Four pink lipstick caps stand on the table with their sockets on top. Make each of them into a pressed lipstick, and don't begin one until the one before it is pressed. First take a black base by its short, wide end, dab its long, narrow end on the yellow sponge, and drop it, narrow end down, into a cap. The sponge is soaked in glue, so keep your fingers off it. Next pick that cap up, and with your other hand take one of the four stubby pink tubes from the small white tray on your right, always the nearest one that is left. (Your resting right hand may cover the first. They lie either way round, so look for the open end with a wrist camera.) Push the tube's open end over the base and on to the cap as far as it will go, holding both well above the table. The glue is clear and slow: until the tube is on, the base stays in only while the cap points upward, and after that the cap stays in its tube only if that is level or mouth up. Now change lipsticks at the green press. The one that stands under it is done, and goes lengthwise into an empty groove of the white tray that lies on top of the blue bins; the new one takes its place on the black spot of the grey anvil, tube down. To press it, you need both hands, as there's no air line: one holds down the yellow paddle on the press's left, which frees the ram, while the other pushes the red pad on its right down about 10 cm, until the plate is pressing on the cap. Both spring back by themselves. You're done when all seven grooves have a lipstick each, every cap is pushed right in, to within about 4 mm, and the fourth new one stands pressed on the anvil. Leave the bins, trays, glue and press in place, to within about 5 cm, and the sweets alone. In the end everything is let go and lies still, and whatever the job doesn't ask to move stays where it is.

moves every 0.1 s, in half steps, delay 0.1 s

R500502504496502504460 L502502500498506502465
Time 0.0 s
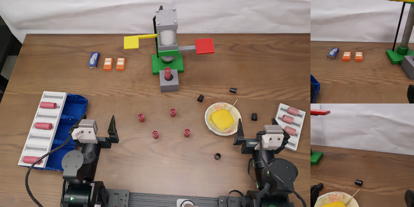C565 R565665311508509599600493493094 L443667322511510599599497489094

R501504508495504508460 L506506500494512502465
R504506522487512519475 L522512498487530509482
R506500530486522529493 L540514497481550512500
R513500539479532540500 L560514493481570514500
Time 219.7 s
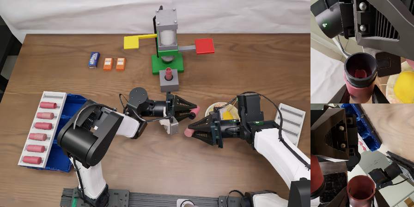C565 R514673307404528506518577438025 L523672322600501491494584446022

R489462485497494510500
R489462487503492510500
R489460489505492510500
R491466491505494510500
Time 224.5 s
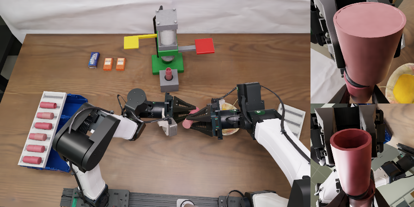C565 R512663310402522502515576437025 L522671320600501491494583445022

R502502506 L496504494
R500502504 L495504492
R500500506 L495504492
R500500506 L498502494
R500500504 L498500494
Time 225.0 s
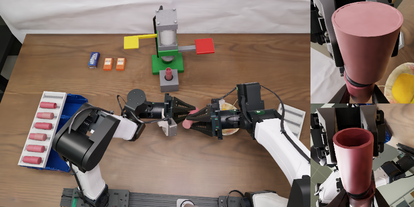C565 R513664310402522502515576437025 L522672320600502491494583444022

R500498504 L500498496
R500498504
R500496502
R500496500
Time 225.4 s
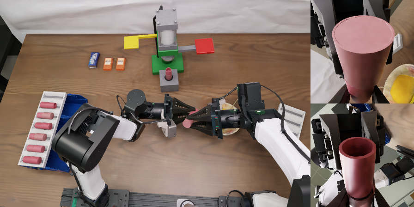C565 R513664311403523504516576437025 L521671319599502490493583444022

R498496498
R498496498
R500496498 L498498498
R502496500 L493496493
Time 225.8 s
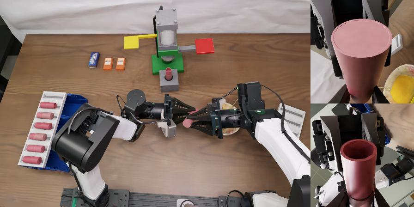C565 R513664311403524504516576437025 L521671319599502489493583444022

R502496500 L489492487
L487490485
L489492487
R500498496 L491494489
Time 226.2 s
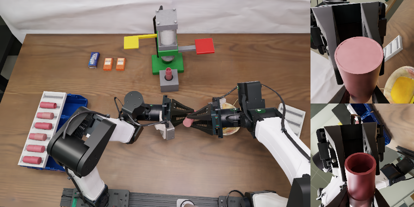C565 R513664312403524504516576437025 L520669317599501490493583445022

L494500495
L496502498
L498504500
L498504500
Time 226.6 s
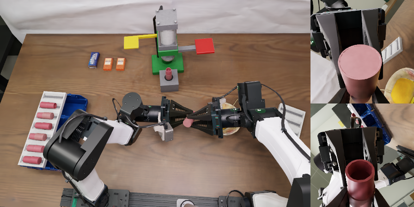C565 R513664311403523503516576437025 L519668316599501489494584446022

L498504502
L498506502
L498504502
L500504502
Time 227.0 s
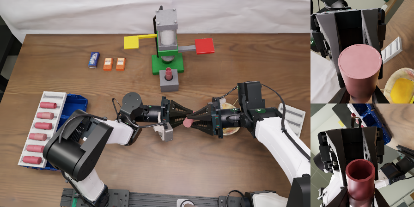C565 R513664311403523503516576437025 L519669316599501489493583445022

hold
R500500500508502499500 L498500502510498499500
R500500500518502499500 L498496504520498498500
R500498498538502495500 L498490506540500497500
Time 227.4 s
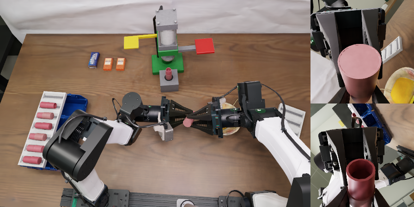C565 R513664312403522504515578439025 L519668316600501491494584446022

R500496496552502494500 L500484504556502495500
R500494496565504491500 L502478504570504494500
R502494498569504490500 L502476504576504494500
R502496498569506490500 L502476500578506494500
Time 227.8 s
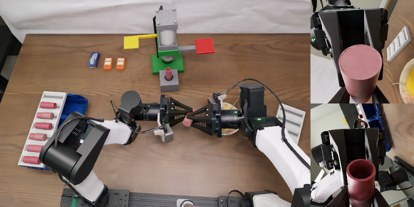C565 R513663312403521510516591462025 L519666318600501492496595469022

R500496500571506490500 L502476500580506494500
R502496502569506490500 L502476498580506494500
R502496502567508491500 L502474496580506494500
R502498502554508492500 L504480496564506495500
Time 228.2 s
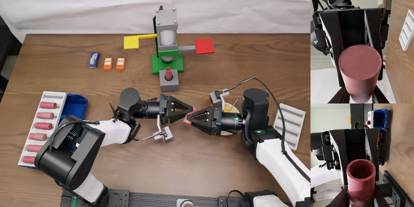C565 R513662312403518517518598498025 L519663319600502492499600505022

R502498502539508491500 L504484496548506496500
R502500504524508494500 L504490498530506498537
R502500504516508495500 L504492500520504498537
R502504502508508495500 L504490500514504499519
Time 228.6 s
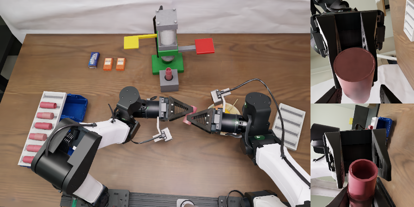C565 R513661313404516521520597517025 L519661318600502492500597526049

R502506500504506496500 L504490502510504497500
R502506498504506498500 L504486502508504497500
R500506498 L506486502506502498500
R500506498 L506488504506502498500
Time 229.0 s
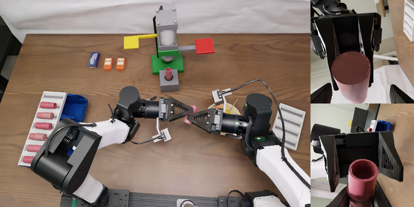C565 R513661313404517524521596519025 L518662318600503490500596528058

L506490504
L504492502
hold
L486500501
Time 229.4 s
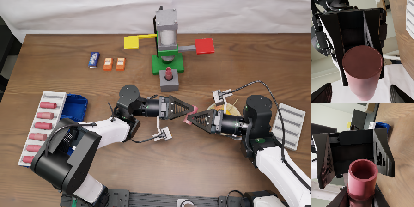C565 R513661313405517525522596519025 L519660319599502490501595530058

L468502505
R500500502 L447506510492496499500
R500500504502498498500 L431510514484494499500
R505508516511498493500 L440530523454488500500
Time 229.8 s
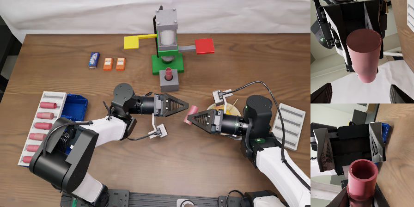C565 R513661313405517525522596519025 L514659322600500493502594533058

R510514529523496488500 L457542534430484498500
R514520551541494483500 L472560546407478497500
R520522569556492477500 L475576558391472497500
R522524574566490475500 L475572566391464493500
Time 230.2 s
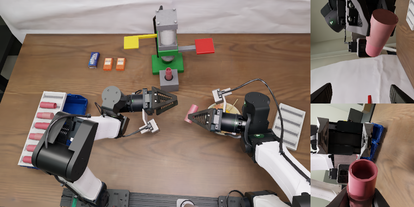C565 R515666317406521526527593526025 L507661328600497500503599511058

R522526576572488472500 L474568572393458489500
R524526576574486470500 L472572575394456484500
R524528576574486470500 L470574577396454482500
R524528578576486470500 L468578577398454480500
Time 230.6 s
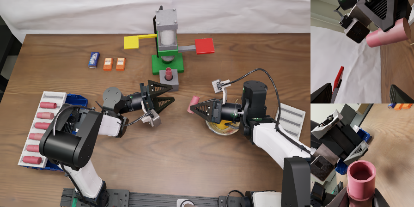C565 R518671327407525528537577553025 L504667337598496519510594467058

R524530578574488468500 L466576577400454476500
R527532580572488468500 L464580577402452474500
R527534580572490468500 L462580579401452472500
R527538580570490468500 L462574581405454470500
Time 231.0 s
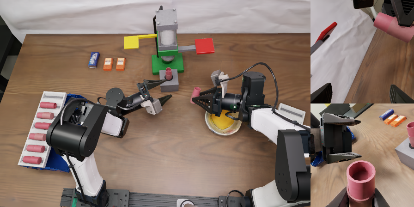C565 R521676338410529532542548577025 L501676347592501539528569433058

R526538578570490468500 L463570583409454467500
R526532572562490473500 L462570577413456469500
R523526564554492476500 L464570573415458469500
R518516547539494483500 L469558559430464474500
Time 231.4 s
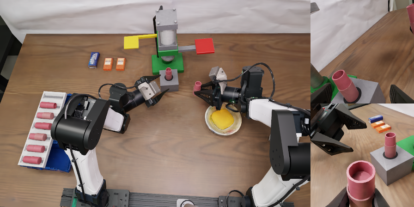C565 R524682348412531537543517589025 L497685359584511554549530418058

R513510533527496488500 L474548546444470478500
R510504523515496493500 L480538528463478485500
R508504519510498497500 L485532517477484492500
R507504517 L489530509486490497500
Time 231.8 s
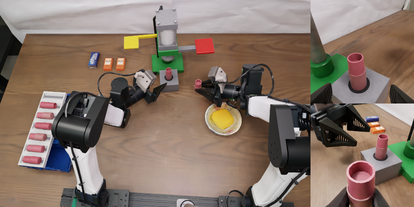C565 R525683352413531539542502591025 L495688365578517560560505420058

R507508513 L489530507488492499500
R507506513 L490530505490494501500
R505504510 L490530505490494501500
R502498506 L492522505492494501500
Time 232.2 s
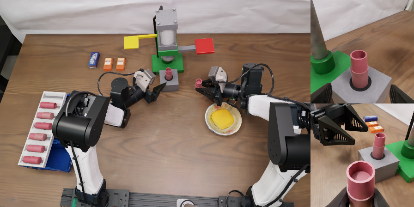C565 R526684353414531540542501591025 L494690366577518561562501422058

L494512502
L498504502
hold
hold
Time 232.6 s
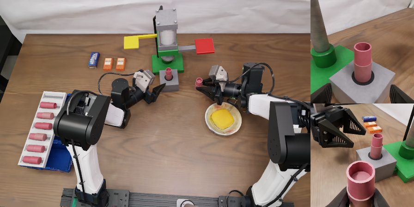C565 R526684354414531540542500591025 L493692366576520562564499423058

hold
hold
L515502507
L527502516502502500500
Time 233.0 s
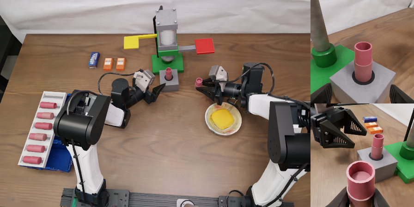C565 R526684353413531539541500591025 L493692366575520563564499423058

L543500533
L559500537504502500500
L555504530502502500500
L537512517
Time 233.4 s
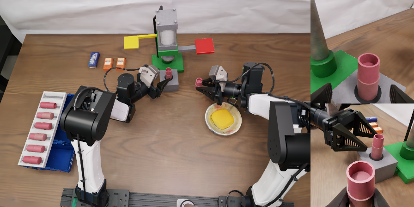C565 R526684353413530539541500591025 L499692372575519563564500423058

L521514506
L514508501
L512502497
L512496497
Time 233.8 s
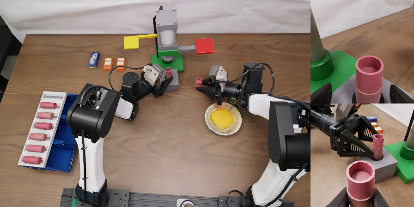C565 R526684353413530539541500591025 L501695374575520563565500424058

L514496495
L514496495
L514496495
L510496497
L506498498
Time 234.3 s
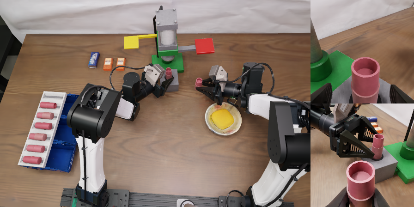C565 R526684353413530539541500591025 L502695374575520563564500423058

hold
hold
hold
hold
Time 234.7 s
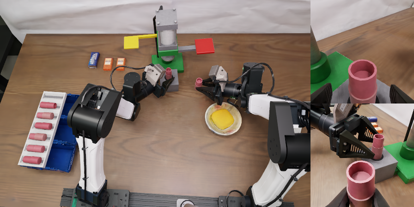C565 R526684353413530539541500591025 L502694374575520563564500423058

hold
L500500500498502500460
L500500500498500500460
L500500500498500500481
L498500500498500500494
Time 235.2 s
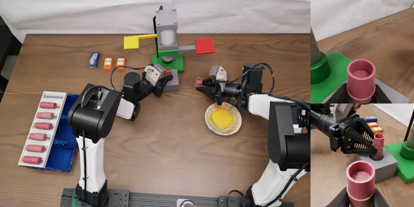C565 R526684353413530539541500591025 L502694374575520563564500423025

L500500500500500500494
L500500500500500500494
L498500500500500500504
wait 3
L496488500
L492474501504500498500
L464464477
L436456453504498498500
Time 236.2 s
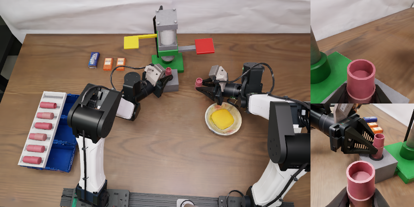C565 R526684353413530539541500591025 L502694374575520563564500423025

R498500500 L405448443489486493500
L390440453479474488500
R489502507502506500500 L383440465466460481500
R477504514502512502500 L377446474458450475500
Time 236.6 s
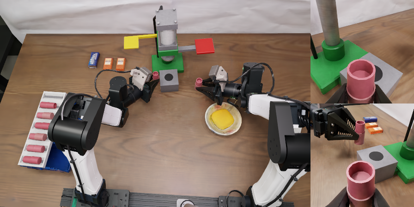C565 R526684354413530540541499591025 L488690367570526567571490430025

R460514523500524504500 L372454480452440474500
R444534525491534509500 L368458485450436474500
R434548531485546511500 L368456485452434474500
R439550541481554514500 L367454489454434474500
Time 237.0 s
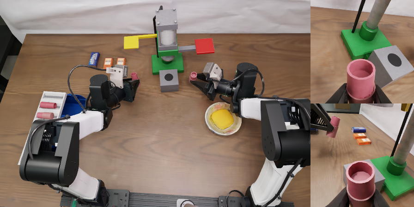C565 R520681360417522551549488586025 L467686363551544574586464462025

R448548554481556512500 L369440499460434475500
R457546564481556508500 L370428506464434477500
R470536573484550503500 L372424504464436479500
R477514582490544499500 L370428503462436479500
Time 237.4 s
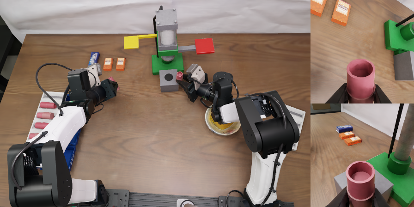C565 R508689366427523565566497575025 L446684360531566568586450510025

R489504567494534498500 L370430503462436481500
R496502548496524496500 L370440503461436483500
R498504524498516498500 L372468500455438484500
R497502512500510498500 L369484497453438484500
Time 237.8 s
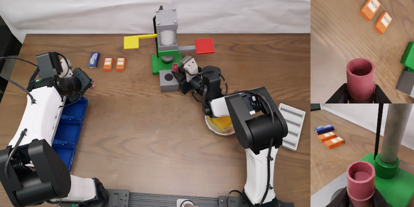C565 R506690376437527573576499565025 L426675358518582554570450552025

R494502502500506498500 L369496497453438484500
R492500503 L369504495453438486500
R492500501 L373516494455440488500
R490500501 L375526492455442490500
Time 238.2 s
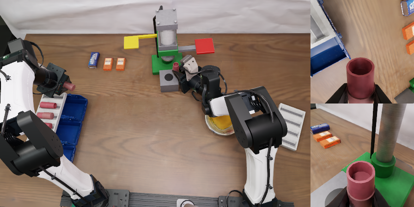C565 R507691377439528575577499563025 L405675355514594529543467584025

R492500501 L389538493459448491500
L403546492461454493500
L437538495474468498500
L464530499486482501500
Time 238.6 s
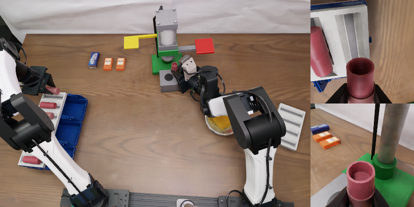C565 R505690377440528575578499562025 L388682354516598509517488598025

L482512497494490502500
L488502499
L490502499
L492506497
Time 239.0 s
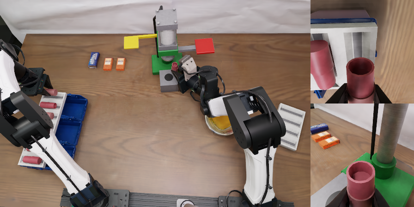C565 R506691377441528576578499562025 L386684354516599507512492599025

L492506495
L492506495
L494506496
L496506498
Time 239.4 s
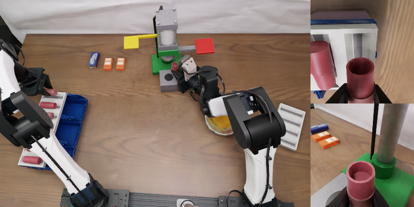C565 R506691377441528575578499562025 L385684354515599506511492599025

hold
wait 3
R490500495500498500500 L500506500
R479500490500496500500 L500512500498500498500
R469500484500494500500 L502520498496500496500
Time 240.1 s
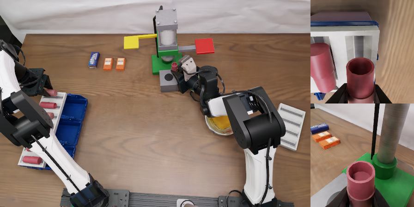C565 R505691376440528575578499563025 L385685354515599505511493599025

R464502483500492500500 L502528498494500495500
R477510488498494500500 L502528498494500495500
R491518493 L502526498496500496500
R502522496496500498500 L500518498498500496500
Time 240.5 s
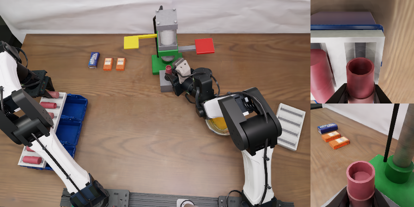C565 R499692374437528572575499566025 L385689354517598502511496599025

R504522498496502498500 L502512498
R502512498 L502512498
R502508498 L502510498
R502504498 L502508498
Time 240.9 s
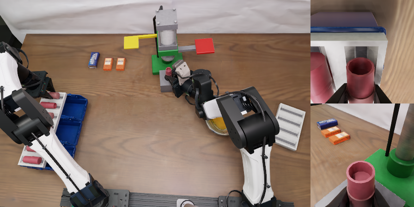C565 R499695374437530572575500566025 L385690353518598501511497599025

L502508498
L502508498498502498514
L504508498498502498511
L504506500498502498506
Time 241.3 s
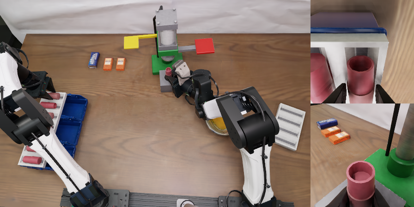C565 R499695374437530572575500566025 L385690353518598501511497599033

L502504500
L502502500
hold
R502504498498500500534
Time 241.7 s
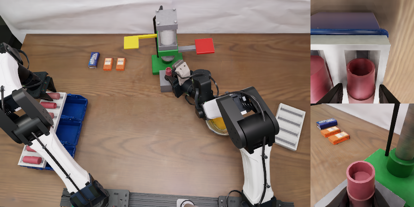C565 R499695374438530572576500566025 L385691353518598500511498599037

R502504498498500500534
R502504498498500500517
R502504498
hold
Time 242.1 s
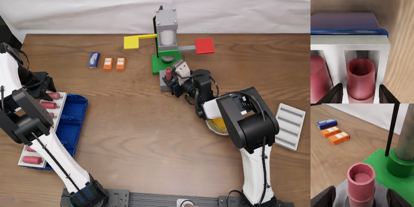C565 R499695374438530572576500565057 L385691353518598500511498599037

hold
L500484502504500502500
L498468502508500505500
R515500489 L498436502517500511500
R526498478 L498404504523500514500
R541480461500502500500 L519378507530508520500
R554462449500506498500 L535368513536518523500
R554424451494516495500 L572380518538536525500
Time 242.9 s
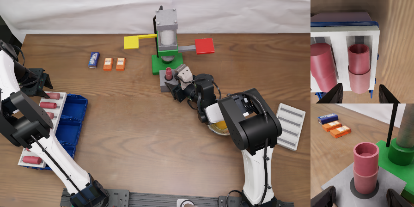C565 R503697368439533572576501565057 L385682354514599508513490599037

R547388460489524491500 L607400527536554527500
R546338478491536491500 L631414532532568529464
R553318490493544489500 L637420531531574532464
R554316498489544489460 L633422529533576533488
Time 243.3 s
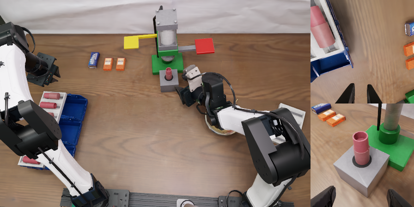C565 R512687358451551571584505554057 L403667361506597525542475587007

R555306512493544491460 L631422528535576535500
R558306525495540492464 L628420526535576535500
R557316530496536494482 L628420524533576535500
R552342544496528494500 L628422526535576535500
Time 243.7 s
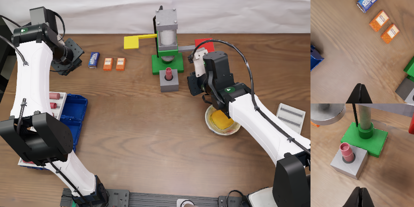C565 R520666356471568567593504536001 L426658368505592539577471557000

R553366556496524494500 L629422530537576535500
R548412570491518493500 L631420530541576537500
R542448575489514491500 L631416532543576537500
R531464566493508493500 L625420532543572533500
